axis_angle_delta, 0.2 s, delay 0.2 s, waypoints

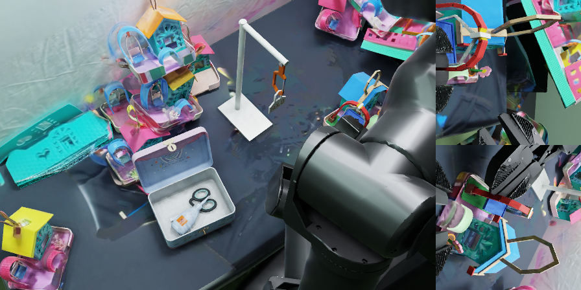R 55 -251 97, 87 15 -47, 31 -91 28, 30. L 143 -174 81, 0 -92 -40, -100 3 -6, 4. Camera -22 469 1084, 33 -33 -89, -70 -71 0

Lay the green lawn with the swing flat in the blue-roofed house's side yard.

right position: 0.0 0.0 -0.1; rotation: -0.19 -0.75 -0.63 0.6; gripper: 3.0
left position: -0.3 -0.2 -0.5; rotation: 0.51 0.27 -0.82 0.7; gripper: 0.0
